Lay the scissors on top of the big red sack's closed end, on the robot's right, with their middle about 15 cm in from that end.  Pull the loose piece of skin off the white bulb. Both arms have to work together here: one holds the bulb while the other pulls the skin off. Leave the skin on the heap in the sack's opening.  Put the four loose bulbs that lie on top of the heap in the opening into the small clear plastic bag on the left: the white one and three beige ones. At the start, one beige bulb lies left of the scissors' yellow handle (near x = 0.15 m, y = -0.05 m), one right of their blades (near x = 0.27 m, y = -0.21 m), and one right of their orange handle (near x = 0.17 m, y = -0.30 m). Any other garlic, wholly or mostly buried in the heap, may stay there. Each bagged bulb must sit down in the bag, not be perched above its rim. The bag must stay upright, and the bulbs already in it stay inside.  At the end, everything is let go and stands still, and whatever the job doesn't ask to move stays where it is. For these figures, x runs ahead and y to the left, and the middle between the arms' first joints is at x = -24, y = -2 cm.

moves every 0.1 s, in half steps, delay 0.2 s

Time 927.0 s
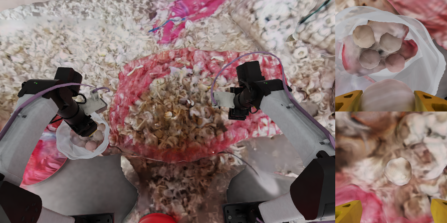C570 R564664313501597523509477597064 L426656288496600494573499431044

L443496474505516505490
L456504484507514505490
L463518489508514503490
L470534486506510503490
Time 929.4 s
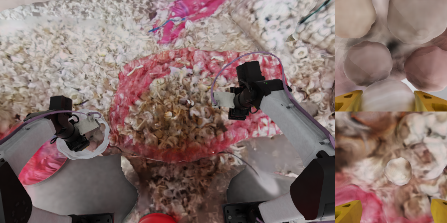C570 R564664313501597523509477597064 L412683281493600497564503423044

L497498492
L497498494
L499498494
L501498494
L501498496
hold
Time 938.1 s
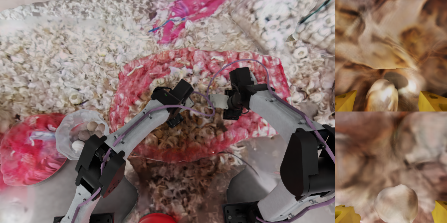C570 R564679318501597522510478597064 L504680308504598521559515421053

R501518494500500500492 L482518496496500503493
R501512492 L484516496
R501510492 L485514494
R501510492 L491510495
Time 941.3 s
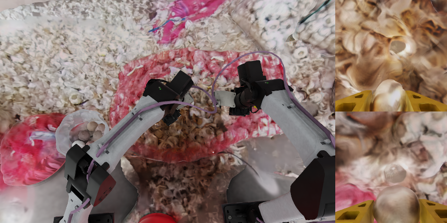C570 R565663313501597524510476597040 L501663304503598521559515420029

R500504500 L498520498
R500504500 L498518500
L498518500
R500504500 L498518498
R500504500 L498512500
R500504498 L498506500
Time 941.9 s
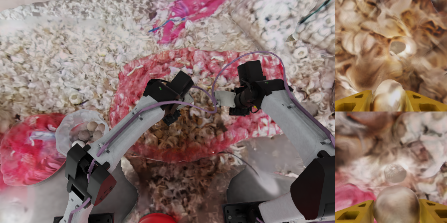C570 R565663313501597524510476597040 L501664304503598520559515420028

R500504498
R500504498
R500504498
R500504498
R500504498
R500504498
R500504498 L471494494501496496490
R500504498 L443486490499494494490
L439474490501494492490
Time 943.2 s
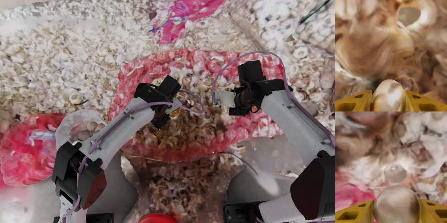C570 R565663313501597524510476597040 L490668301501599514562511422028

R500504498 L422438496506496483490
L422442494506496483490
L424444492506498483490
L423444490506498483490
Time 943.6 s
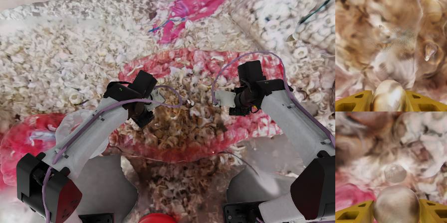C570 R565664313501597524510476597040 L476662301506599515567508426028

L422444492506498485490
L421450489506498485490
L421456488506500485490
L420464481504500484490
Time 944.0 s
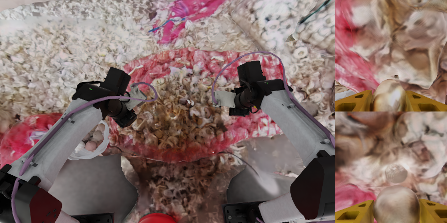C570 R565664313501597523510477597040 L462658300511598516571504430028

L419470483506502489490
L421478484507506491490
L421482484507508493490
L425492486507508493490
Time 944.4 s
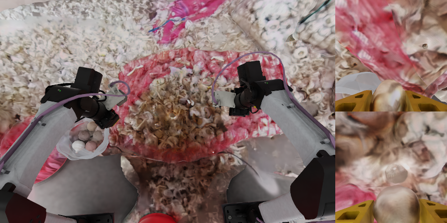C570 R565664313501597523510477597040 L447657298514598515574500433028

L427500488509508493490
L437502490509508493490
L452510494511508495490
L466514499513508496490
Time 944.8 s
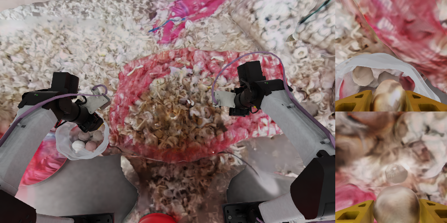C570 R565664313501597523510477597040 L433660295515598514575498433028

L482526502513508496490
L489532505511508495490
L497536510513506496490
L500540514511504495490
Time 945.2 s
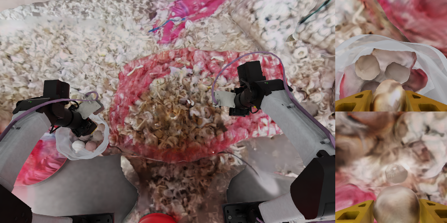C570 R565664313501597523510477597040 L427667293516598514574497432028

L502532512509504495490
L502530512507502495490
L503524510507502495490
L501524508507502495490
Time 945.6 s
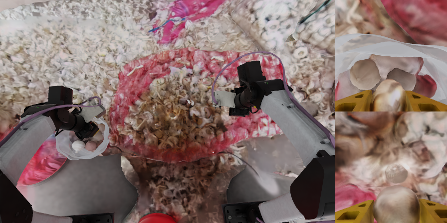C570 R565664313501597523510477597040 L426674293516597515572499431028

L501522504505502495490
L501516504505502495490
L501512506505502495490
L501512506
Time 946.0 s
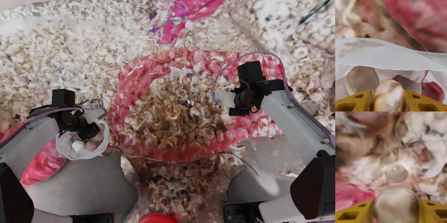C570 R565664313501597523510477597040 L426678294516597517572500431028

L502514502
L502516500
L502510500
L502502502
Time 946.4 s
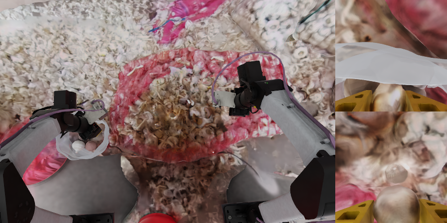C570 R565664313501597523510477597040 L426681294516597517572500431028

hold
hold
hold
hold
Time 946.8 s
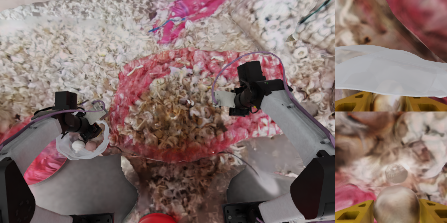C570 R565664313501597523510477597040 L426682295517597518572501431028

hold
hold
hold
hold
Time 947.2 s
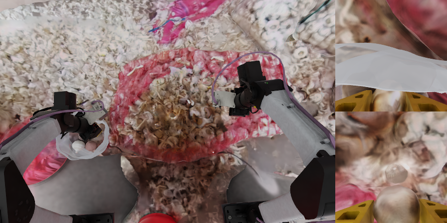C570 R565664313501597523510477597040 L426682295518597518572500431028

R476492517505502505490 L500498500500500500514
R449484532511502508490 L500498500500500500509
R440480539513502510490 L500498500500498502508
R430470553520504513490
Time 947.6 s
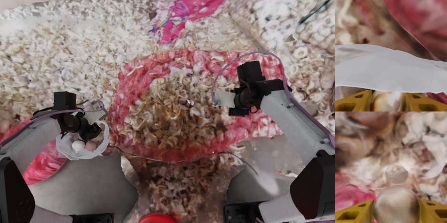C570 R563664313501597523511477597040 L427682295519597518572499430033

R427462561524506515490
R421460564524508515490
R434466554520506515490
R432466554520506515490 L500478500
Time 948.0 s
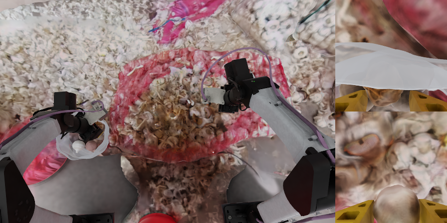C570 R553663318497596528512472595040 L427682294519597518572499430037

R431466551522508515490 L500456500
R417462560524506517490 L498436500
R431464551522506515490 L497434506
R429464551522506517490 L497424506
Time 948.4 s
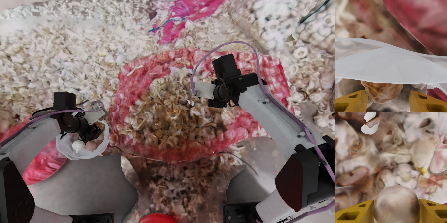C570 R543661323493594534515467593040 L427681294519597517572498431037

R427464549522506519490 L500424500
R414462553521506523490 L500416498
R427464547519506521490 L500428498
R422462544519506521490 L493428489500498500500
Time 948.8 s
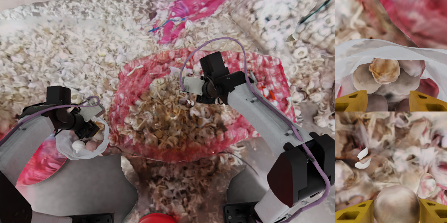C570 R531659328488591540519462591040 L426670295519597518572499431037

R418462540519506523490 L489428478500496500500
R404460542521504527490 L483420474500494498500
R420464538519504523490 L484430482504494499500
R419464534517504524490 L477434475506486497515
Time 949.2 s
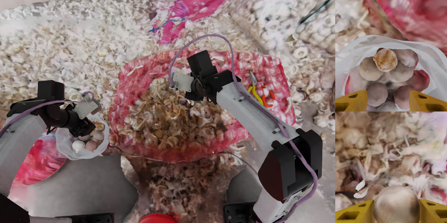C570 R521658331483588544523460589040 L426663294519597518573499431037

R415464535517504524490 L474440464509480495515
R401462535518504529490 L466438455509474493508
R415462529517502524490 L475452460507478493500
R412464523515502526490 L476458456507478493513
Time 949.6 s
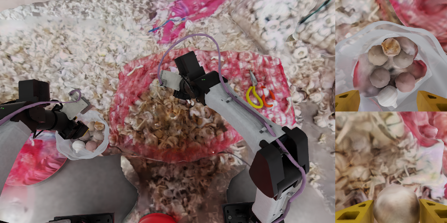C570 R510657333477585548526458587040 L421653290517596523578502437051

R410462522515502526490 L474462452505476491513
R396462525514502530490 L467458441508472489507
R413464521513502526490 L476460456507478491500
R411466514512502528490 L477460457509480491512
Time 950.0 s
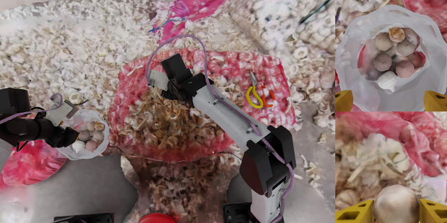C570 R497657333470581550530458586040 L415646283515594531586503450063

R410466512512502530490 L476462454507478491512
R397464513512502532490 L467458445510474489507
R411464514512500528490 L477464457507480491500
R408464508512500530490 L481462457509480491513
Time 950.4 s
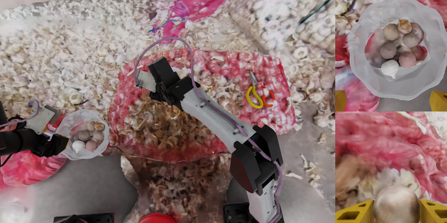C570 R485658332464578551534460585040 L408639276512592538592503462075

R409462504510502530490 L480464455508480489513
R397462502512502534490 L469456447510474489507
R413460505512500530490 L479464459509482491500
R411464498510500530490 L488464468509488493507
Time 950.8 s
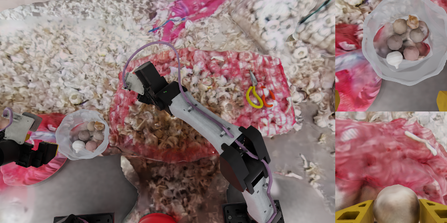C570 R475658330459576551536462585040 L404635271510590542596502472087

R409462498508500531490 L491466477509490493507
R398460495508500533490 L485462474511488495500
R415462499506500529490 L488462482510492497500
R413464488506498531490 L497468492510498499500
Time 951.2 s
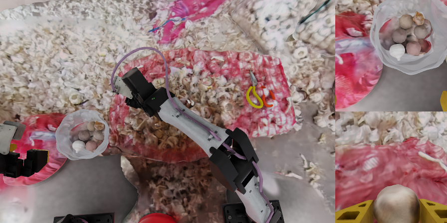C570 R463659327453572551539465585040 L400632264509589545599499484094

R411464484506498531490 L504476501508504501500
R402464481505500535490 L506480503506504501500
R415460489506500531490 L504482503506504501500
R414458481506498533490 L503480504508504503500
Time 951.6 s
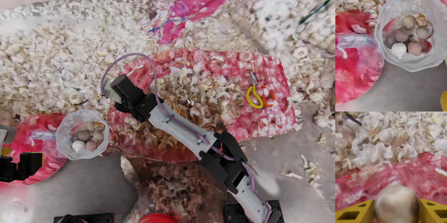C570 R453661322447569549541470586040 L398630262508588547599498487094

R414456479504500533490 L501484504506504503500
R407454474505500537490 L502488502
R419456483506500533490 L500494502
R421458475504498533490
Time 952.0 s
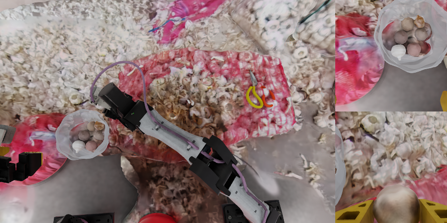C570 R442661316441566547542475587040 L399628263508587549599499486094

R417454471501498534490
R410450466501498536490
R425448474502498533490
R424450466501496534490
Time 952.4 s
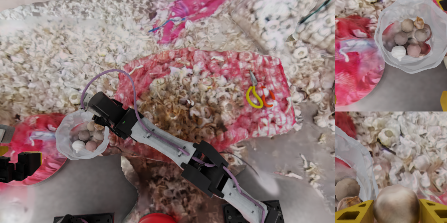C570 R432662310436562545543480588040 L399627263508587549599499485094

R422450461501496534490
R415448456499496538490
R428448466501496534490
R427454460499496536490
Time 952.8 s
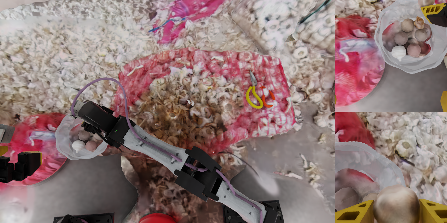C570 R423662303430558542543487589040 L399627263508587549599499485094

R425458458499496538490
R423460459499496540490
R434480467498496532490
R445492475497498524490
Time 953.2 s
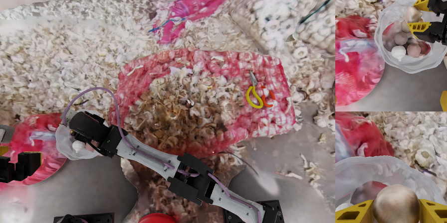C570 R414663295424553539542494590040 L399627263508587549599499485094

R461504491498500516490
R476510501500500512490
R485500506501500510490
R487498508503500508490
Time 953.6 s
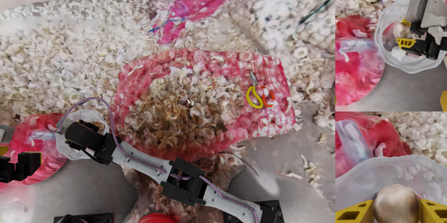C570 R408669289422551536541499591040 L399627263508587549599499485094

R487500510503500508490
R489502511503500508490
R489500509503500508490
R487492508503500508490
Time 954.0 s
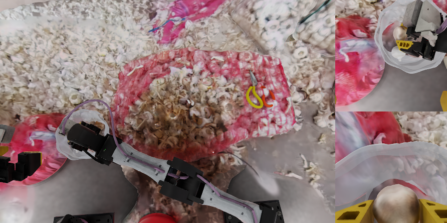C570 R408674289423553535541499591040 L399627263508587549599499485094

R487490508503500508490
R489496509503500508490
R491502507501500506490
R493508507
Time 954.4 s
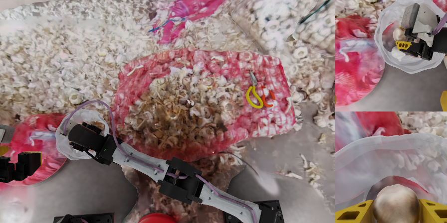C570 R408676289423553535542499591040 L399627263508587549599499485094

R491508507
R491508507
R491508505
R493506505
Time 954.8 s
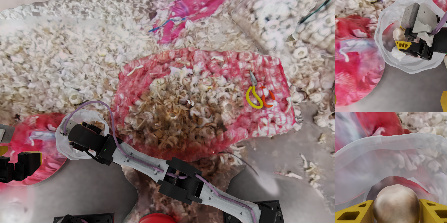C570 R408676289423553535542500591040 L399627263508587549599499485094

R494506503
R494506503
R494506503
R494496501
